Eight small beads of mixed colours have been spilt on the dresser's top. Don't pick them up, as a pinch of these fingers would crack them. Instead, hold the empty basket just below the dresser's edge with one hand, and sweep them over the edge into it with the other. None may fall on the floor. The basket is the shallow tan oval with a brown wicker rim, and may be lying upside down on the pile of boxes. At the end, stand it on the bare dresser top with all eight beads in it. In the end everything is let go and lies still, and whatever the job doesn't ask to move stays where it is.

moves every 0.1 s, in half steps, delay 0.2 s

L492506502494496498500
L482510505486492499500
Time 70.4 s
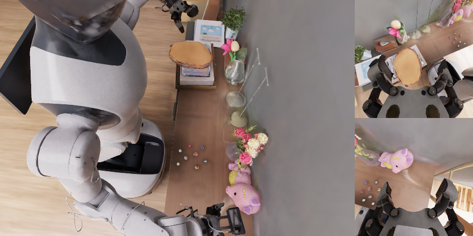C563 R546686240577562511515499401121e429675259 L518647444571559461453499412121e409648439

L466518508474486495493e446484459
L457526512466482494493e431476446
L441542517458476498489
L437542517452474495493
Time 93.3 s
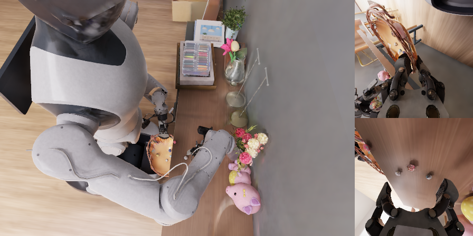C563 R527733311479598504596522485122e497634256 L481761346508572431507569572008e421666420

R496514500500496500500
R492530496500490500500
R486538495498490502500
R488534497498494502500
R482522503
R474512505
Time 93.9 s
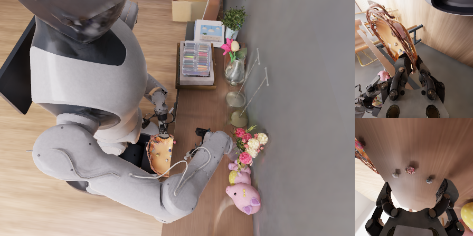C563 R527738310479598503597521490122e497636257 L481761346508572431507569572008e421666420

R458506508
R446504509
R438504507500500504500
R436502507e481518477
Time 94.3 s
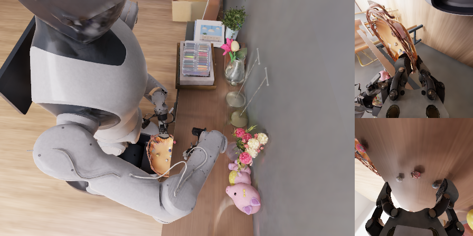C563 R521739312479598502597521490122e496637256 L481761346508572431507569572008e421666420

R436500505500500504500e479518477
R434500507502500506500
R438500503500498506500
R438500501500498506500
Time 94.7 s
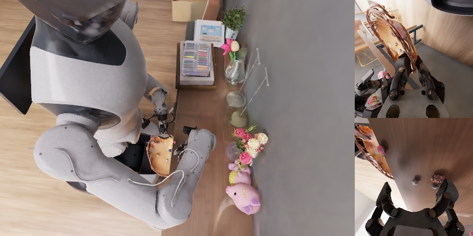C563 R510739314477597503597523490122e493639252 L481761346508572431507569572008e421666420

R438500501500500506500
R438500499
R436500499500500506500
R436500499500498508500
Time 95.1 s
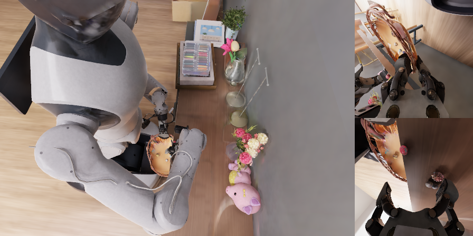C563 R497739315474597503596526490122e490641249 L481761346508572431507569572008e421666420

R438500499500500506500
R438498501500500506500
R440500501
R444500501
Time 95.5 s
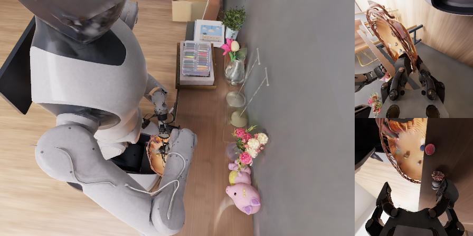C563 R485739315471596503595529490122e488642246 L481761346508572431507569572008e421666420

R448498501500500504500
R450498501
R470488498
R484478497500498504500
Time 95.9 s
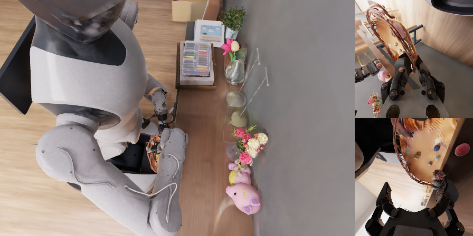C563 R477738316470595504595531490122e486643245 L481761346508572431507569572008e421666420

R504468502
R514464507500498500500
R525476525500492498500
R532490538500486498500
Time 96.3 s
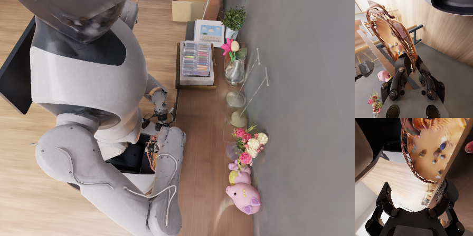C563 R475734316468595503594532491122e487642244 L481761346508572431507569572008e421666420

R545498556500480496500e544490570
R554500567500478496500e549488586
R547500558500480496500
R532500540500486498500
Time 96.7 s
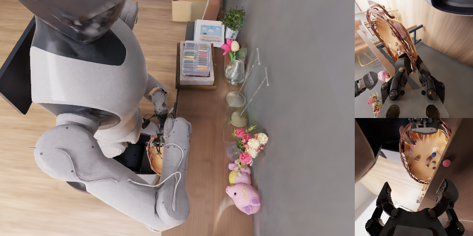C563 R482732324469595500595531501122e492641253 L481761346508572431507569572008e421666420

R515500519500494498500
R506500508e509492510
Re506492504
hold
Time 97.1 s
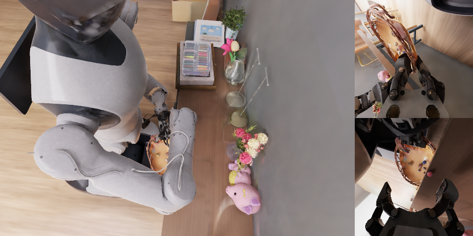C563 R488731331470596497595530509122e497640262 L481761346508572431507569572008e421666420

hold
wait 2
R496516498
R494532498
R492534498500500502500
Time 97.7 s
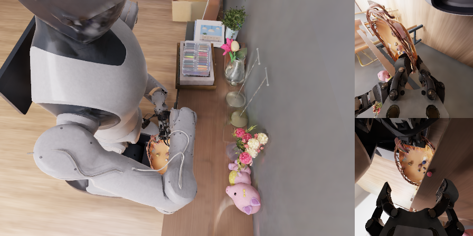C563 R488732331471596497595529509122e497639263 L481761346508572431507569572008e421666420

R492530500
R486520499
R476510497500498504500e502498506
R464502498e502496500
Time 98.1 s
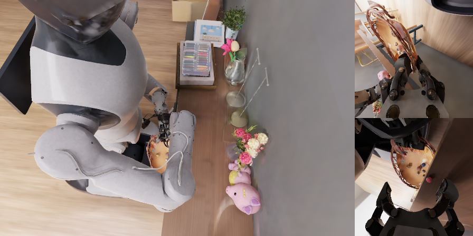C563 R487738331471596497595529509122e496642264 L481761346508572431507569572008e421666420

R462498496
R458496496500500502500
R458498494498500504500
R472486493
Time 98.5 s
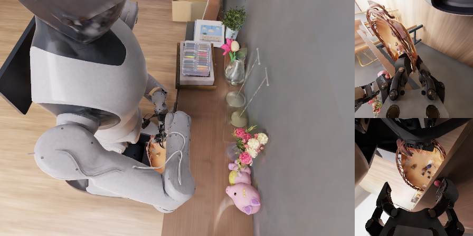C563 R481738331469595497595531509122e496642264 L481761346508572431507569572008e421666420

R486474495
R499458486502502500500
R505446476502506500500
R506444458500514500500
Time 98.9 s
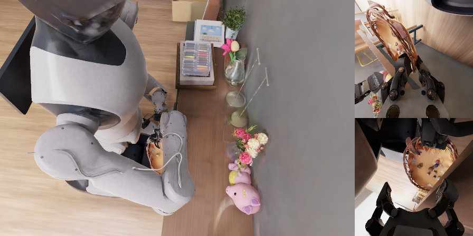C563 R476735329468595497594532508122e496641261 L481761346508572431507569572008e421666420

R507446444500518500500e492450428
R505458448500516500500e491454438
R508468460500512498500
R501482480
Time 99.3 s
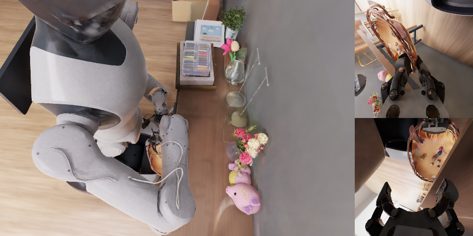C563 R476724321467594500594533499122e495634251 L481761346508572431507569572008e421666420

R500494494
hold
hold
R505490490502504498500 L501500518
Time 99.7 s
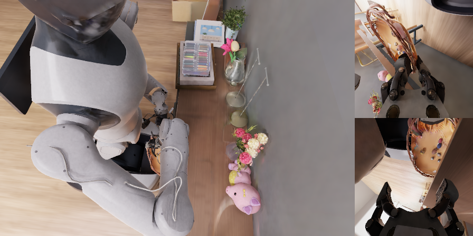C563 R477721317468595501595532496122e493630245 L481761346508572431507569572008e421666420

R509482478502506494500 L500502534
R520466459503514490500 L496506568
R525454445505518488500 L491508591502496502493
R540446428507524482500 L488516613502494502493
R546440419509528479500 L484518621502494502493
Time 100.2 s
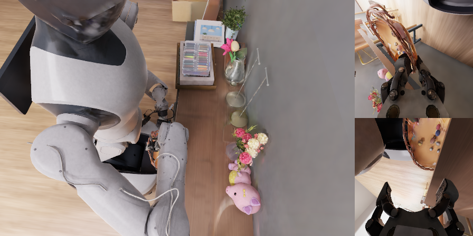C563 R479717311472596505595528490122e489626237 L481761354509571430507570571008e421664424

R553444413509532478500 L483522629504492502493
R561450413509532478500 L483520627502492500493
R565458412509532478500 L475520626502492502493
R569462412509532478500 L469518624504492502493
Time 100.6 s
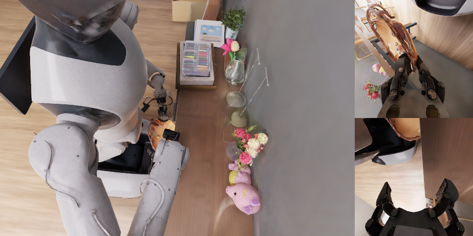C563 R489706295489598515595515473122e471616219 L479764378512571430503570571008e419659433

R560468421507528482500 L448512615502494502493
R554472429505526482500 L432508608502494502493
R541480448503520486500 L417506593502494504493e475472517
R528484462504514492500 L410502579
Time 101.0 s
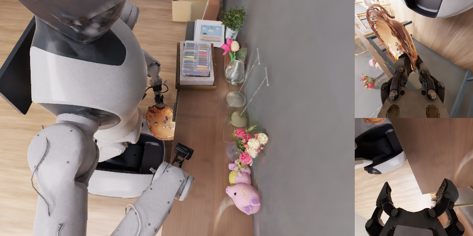C563 R501699279506597521589504455122e450612210 L471766401515571431501570572008e418655440

R515492481502506496500 L425492560502496502493
R508498492 L440482547504494502493
L459464528502494500493
L471450516500494500493e469442528
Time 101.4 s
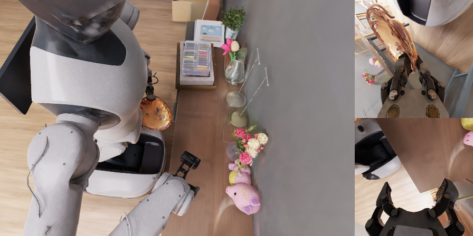C563 R505696273513597522585500448122e443611209 L456765415517571432497569572008e413648443

L486424501500492500493e462422532
L487404489500492502493
L489390483500492502493
L491386482500490502493
